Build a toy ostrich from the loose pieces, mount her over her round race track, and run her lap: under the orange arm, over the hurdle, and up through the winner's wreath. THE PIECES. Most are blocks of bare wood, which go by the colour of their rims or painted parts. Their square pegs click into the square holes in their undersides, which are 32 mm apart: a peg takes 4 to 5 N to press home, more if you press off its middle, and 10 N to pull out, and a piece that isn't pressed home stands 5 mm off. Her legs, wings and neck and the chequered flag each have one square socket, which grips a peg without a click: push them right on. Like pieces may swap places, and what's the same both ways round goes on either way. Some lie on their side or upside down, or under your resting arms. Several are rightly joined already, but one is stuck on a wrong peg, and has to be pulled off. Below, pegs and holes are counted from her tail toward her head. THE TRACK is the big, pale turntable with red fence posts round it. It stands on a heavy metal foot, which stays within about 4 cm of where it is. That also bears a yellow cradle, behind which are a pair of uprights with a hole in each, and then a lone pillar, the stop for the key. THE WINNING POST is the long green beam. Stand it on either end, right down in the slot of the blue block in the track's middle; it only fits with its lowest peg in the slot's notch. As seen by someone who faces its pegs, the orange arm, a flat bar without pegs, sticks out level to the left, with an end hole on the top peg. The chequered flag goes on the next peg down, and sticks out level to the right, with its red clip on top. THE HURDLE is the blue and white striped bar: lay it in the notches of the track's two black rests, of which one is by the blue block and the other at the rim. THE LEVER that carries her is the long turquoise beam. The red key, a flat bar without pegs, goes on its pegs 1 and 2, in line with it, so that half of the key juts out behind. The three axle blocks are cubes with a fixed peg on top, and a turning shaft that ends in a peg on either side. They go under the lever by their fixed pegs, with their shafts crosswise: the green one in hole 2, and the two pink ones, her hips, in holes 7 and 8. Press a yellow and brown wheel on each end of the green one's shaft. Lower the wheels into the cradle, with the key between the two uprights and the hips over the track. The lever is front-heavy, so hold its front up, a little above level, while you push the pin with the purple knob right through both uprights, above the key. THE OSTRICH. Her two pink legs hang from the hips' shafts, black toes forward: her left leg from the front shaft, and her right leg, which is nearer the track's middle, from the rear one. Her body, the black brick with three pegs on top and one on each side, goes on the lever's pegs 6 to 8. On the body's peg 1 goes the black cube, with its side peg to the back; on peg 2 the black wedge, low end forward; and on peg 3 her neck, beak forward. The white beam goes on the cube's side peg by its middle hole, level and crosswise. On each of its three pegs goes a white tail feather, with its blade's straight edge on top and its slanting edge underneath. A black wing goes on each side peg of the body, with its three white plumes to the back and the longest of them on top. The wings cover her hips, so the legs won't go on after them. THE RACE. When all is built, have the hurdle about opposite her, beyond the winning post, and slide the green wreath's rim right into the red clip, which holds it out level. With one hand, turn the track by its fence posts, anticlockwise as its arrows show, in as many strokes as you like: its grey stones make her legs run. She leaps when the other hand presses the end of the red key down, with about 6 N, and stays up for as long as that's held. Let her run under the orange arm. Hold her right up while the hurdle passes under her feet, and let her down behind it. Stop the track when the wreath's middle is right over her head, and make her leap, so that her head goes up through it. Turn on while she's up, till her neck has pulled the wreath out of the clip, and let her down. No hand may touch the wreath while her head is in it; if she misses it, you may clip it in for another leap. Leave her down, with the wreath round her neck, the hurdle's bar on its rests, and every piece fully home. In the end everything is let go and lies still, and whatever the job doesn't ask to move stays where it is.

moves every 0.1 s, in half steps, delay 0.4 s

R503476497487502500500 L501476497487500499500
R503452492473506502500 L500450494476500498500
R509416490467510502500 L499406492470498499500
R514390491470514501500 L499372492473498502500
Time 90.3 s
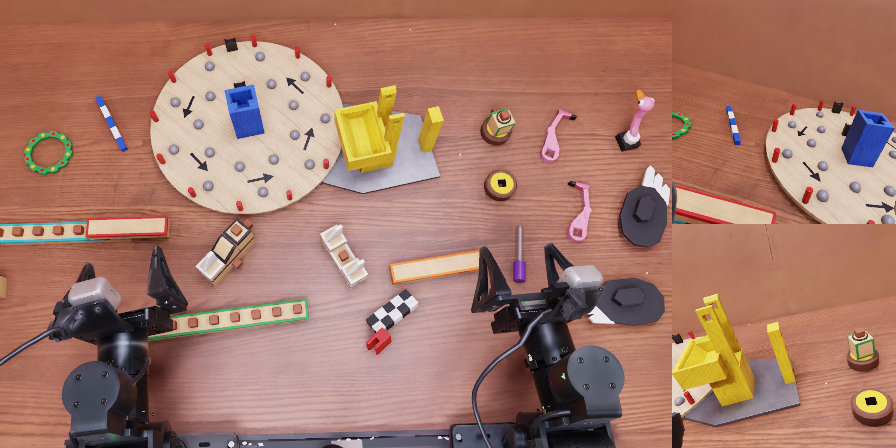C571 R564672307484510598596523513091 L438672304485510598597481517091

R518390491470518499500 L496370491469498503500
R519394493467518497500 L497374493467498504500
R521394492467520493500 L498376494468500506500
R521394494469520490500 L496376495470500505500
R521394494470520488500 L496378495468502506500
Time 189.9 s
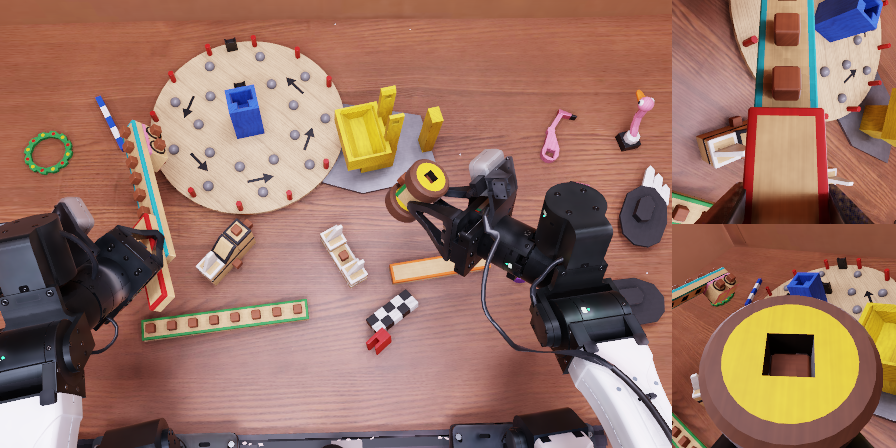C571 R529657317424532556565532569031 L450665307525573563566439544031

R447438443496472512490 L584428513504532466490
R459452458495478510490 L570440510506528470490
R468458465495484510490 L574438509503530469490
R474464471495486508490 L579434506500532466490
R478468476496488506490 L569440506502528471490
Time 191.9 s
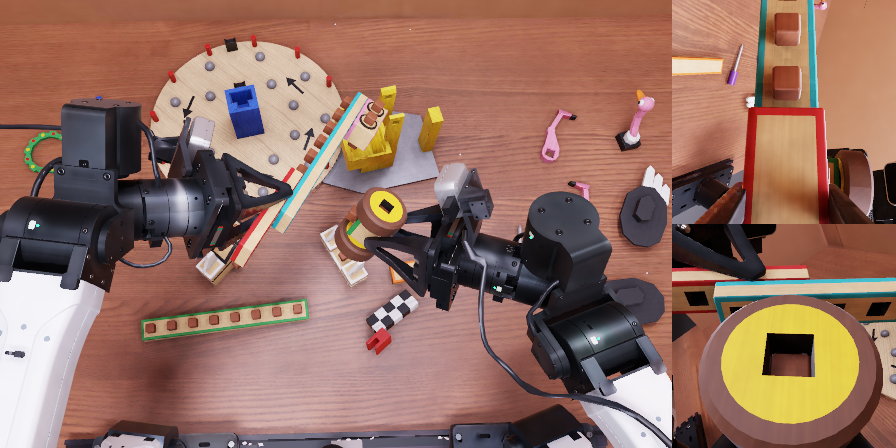C571 R515642302410525535543541581031 L493638310585547523540413529031

R498504501 L526490490507506495490
R498504501 L523496487
R498504501 L515500488
L510502488
L507502491
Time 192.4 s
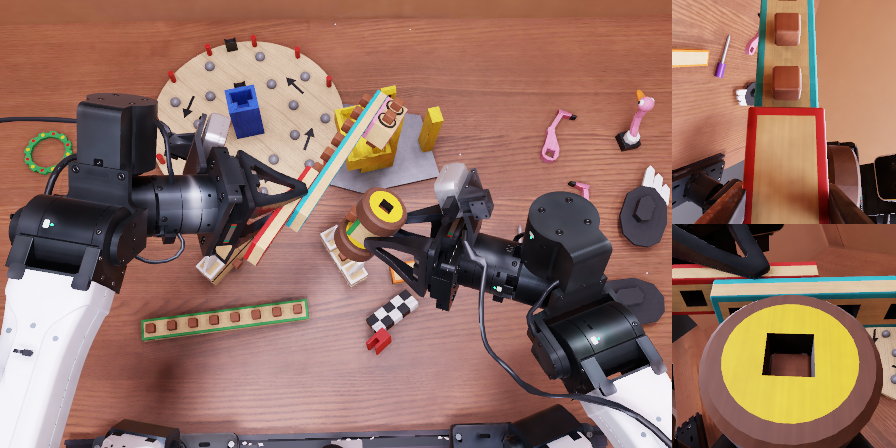C571 R515642302410525535542541581031 L497636310587545522539412527031

L507500491
L507500491
L507500491
L507500491
L507500491
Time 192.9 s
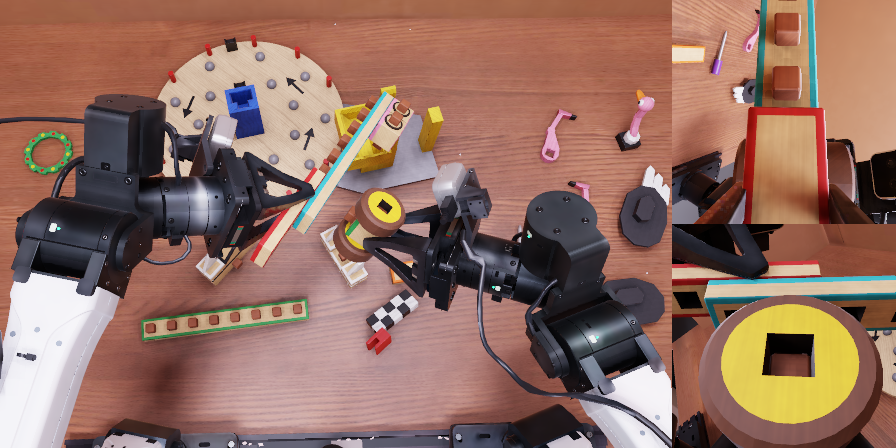C571 R515642302410525534542542580031 L497636309587545521539412528031

L507500491
L506498493
L505498496
hold
hold
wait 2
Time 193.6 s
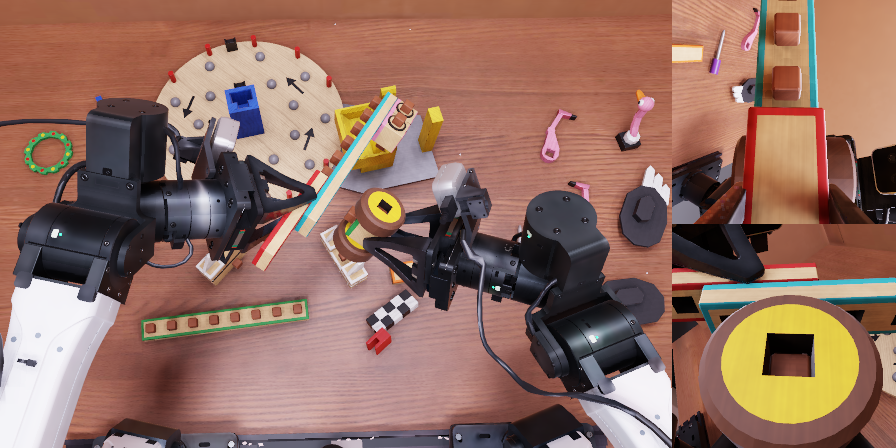C571 R515642302410525534542542580031 L498636308587544521539411526031

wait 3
R501500502 L505498496
R501498502 L511498494
R501496502 L514496492498502501490
R501494502498500501490 L513498495
R501496502 L506500500
L501498504
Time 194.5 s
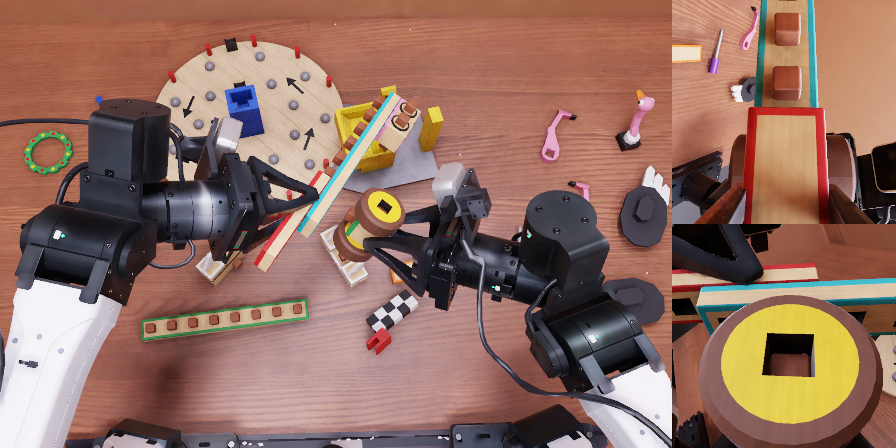C571 R515642302410526534542542580031 L499636308588543521539411524031

L500498506
L500498504
L500498504
L498498505
L498498505
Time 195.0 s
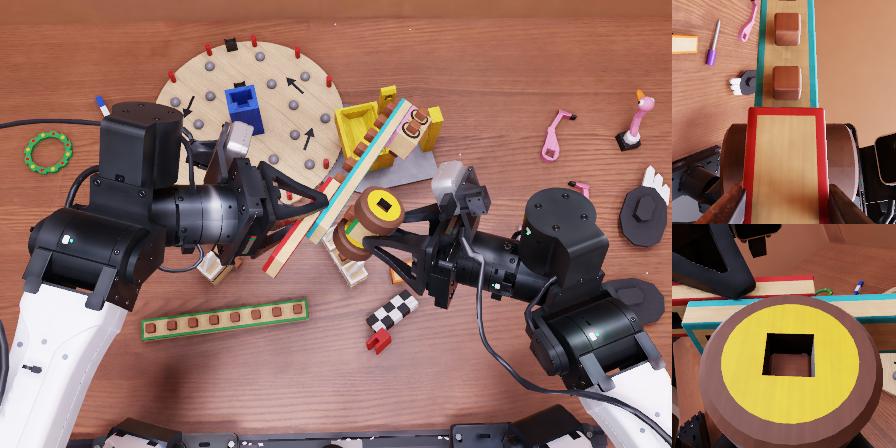C571 R515642302410526534542542580031 L501636306588544519539411524031

L498498505
L498498505
L498498505
L500496504
L500496504
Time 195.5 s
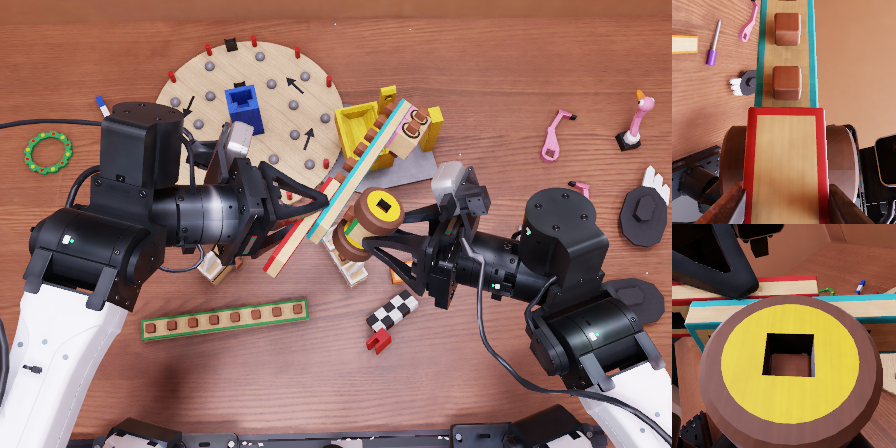C571 R515642302409526533542543580031 L501636306588544519539411525031

L500496504
L500496504
L499496503
L503494503
L505492502501500497490
L505494502
L504494500
L504498499
L503498497
hold
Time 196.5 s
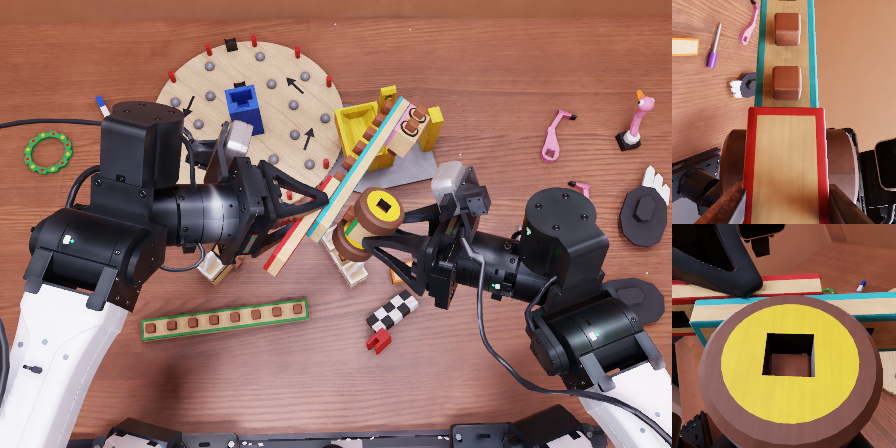C571 R515642302409526533542543580031 L501636307588544520539411525031

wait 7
L505498496500504500490
L510498492
L513498489500506500490
L513498489500506500490
L510498492
L508498493
L508498493499502498490
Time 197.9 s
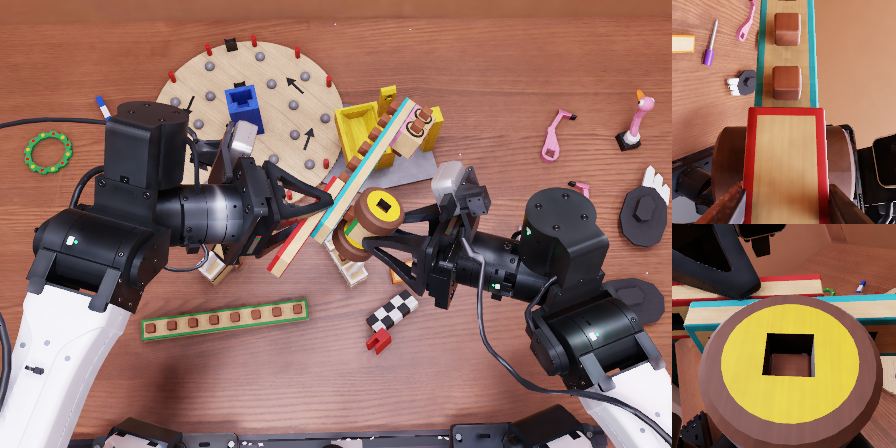C571 R515642302409526533542543580031 L503636306588544519539411524031

L509500495499498498490
L517500472492508495490
L522506455482516492490
L526508445477522490490
L526508445479522489490
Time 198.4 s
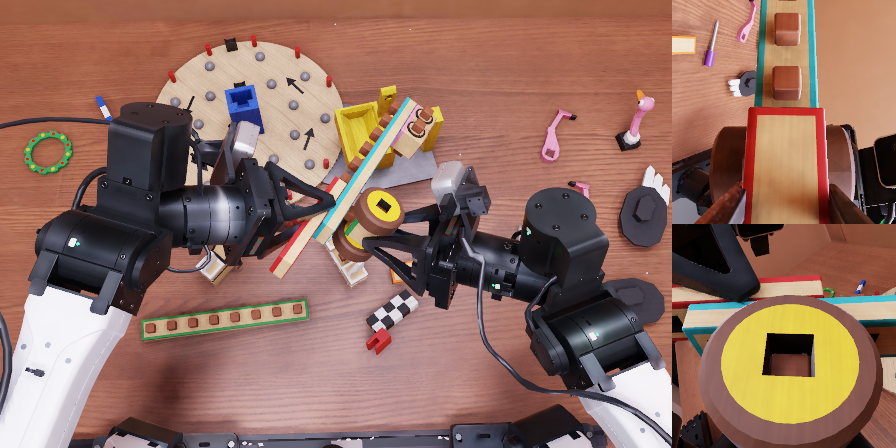C571 R515642302409526534542543580031 L503635306588543521539411522031

L522506457484518491490
R501496504 L518506468489516493490
R501496504 L516506475492514495490
R501496504 L514506480492510497490
R501496504 L511506485494508496490
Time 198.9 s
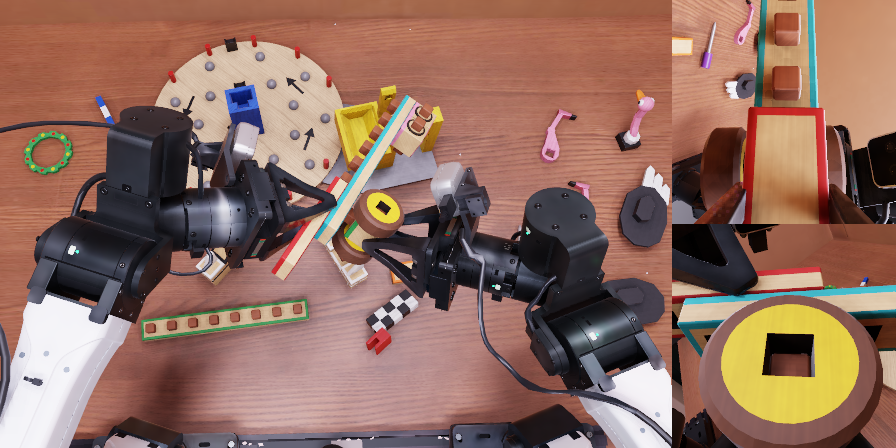C571 R515642301409526532541544580031 L503635306587544521539411524031

R502496506 L509506490495506498490
R502498506 L507506495497504499490
R501496504 L505506496
R501496504 L505506496
R501498504 L505506496
R501498504 L505506496
R501498504 L507506495
R501498504 L505506496
R501498502 L505506496
L505506496
L505506496
L505506496
L507506495
L505506496
L505506496
L505506496
L489502506
L473498514
L476496515
L474484521504502499490
L468472523508500499490
L466470523506498500490
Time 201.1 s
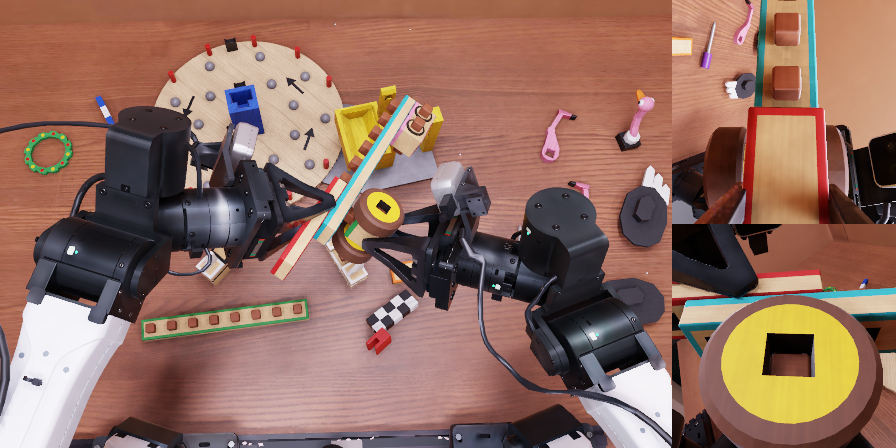C571 R515642302409525533541543580031 L502636305588545519539412527031

L472474521508500499490
L481480518508500499490
L488482513508500499490
L497484508508498499490
L502486506506498500490
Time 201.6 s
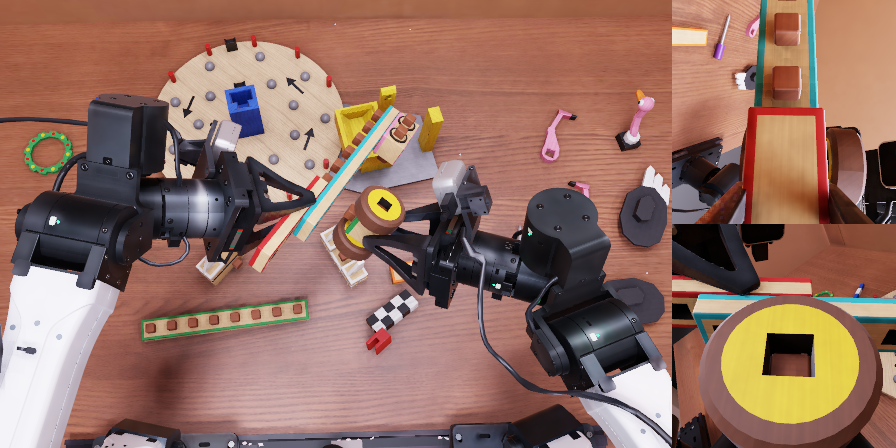C571 R515641302409525534542542580031 L497636307588545516539413530031

L504488505
L506492500
L507494497
L505498496
L499502498499494503490
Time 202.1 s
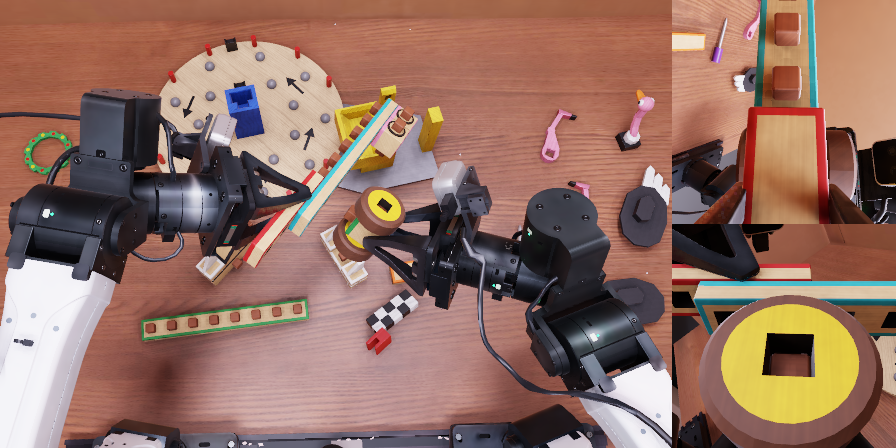C571 R515642302410526534542543580031 L497635308588544517539412527031

L496506501498494505490
L493506503500494504490
L493506505500494504490
L493506503500494504490
L493506503500494504490
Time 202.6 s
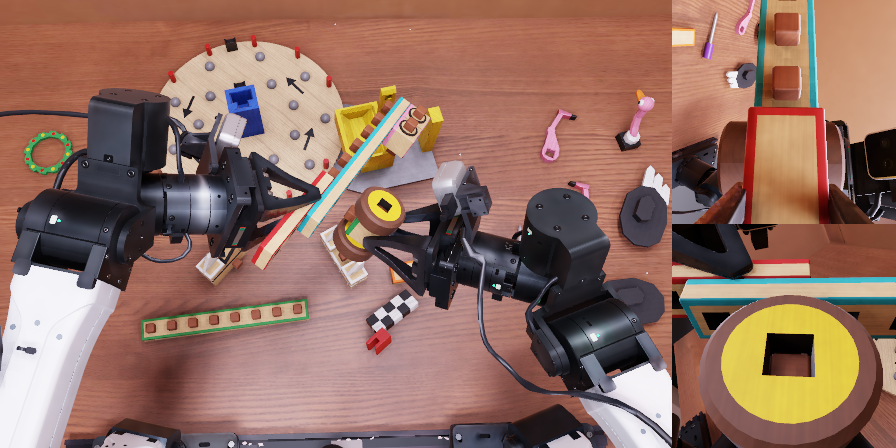C571 R515642302410526534542543580031 L499634307589543516538411526031

L493506503500494504490
L493506503500494504490
L493506503500494504490
L493504503500494504490
L494502502
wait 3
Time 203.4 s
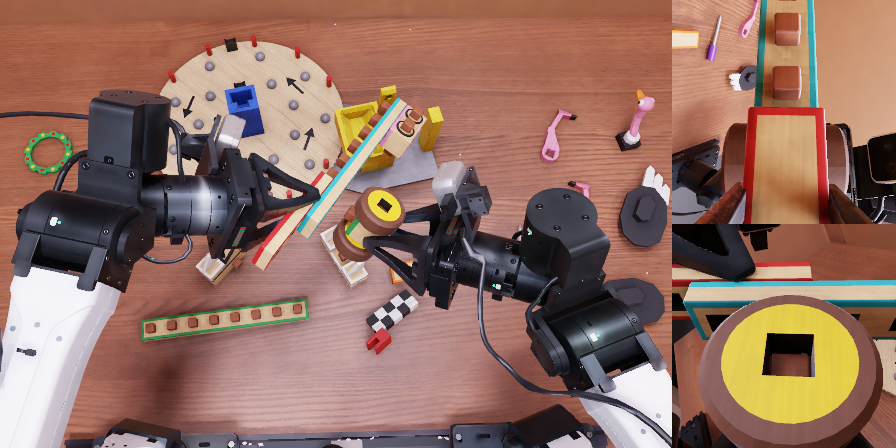C571 R515642302409526534542543580031 L499635307588544517539412527031

hold
hold
hold
L506502500
L512502498
